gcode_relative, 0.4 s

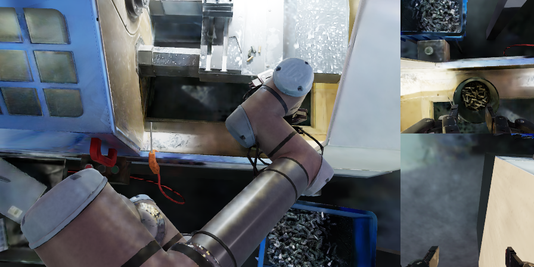R 376 -438 735, 48 0 -88, -2 100 -1, 87. L 405 162 417, -2 -5 -100, 6 100 -5, 40. Camera 146 307 1351, 22 6 -97, 7 -100 -5

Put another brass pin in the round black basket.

T2 G91 G1 X81.6 Y1.2 Z-12.3 A-0.4 B2.2 C28.9 S40.4
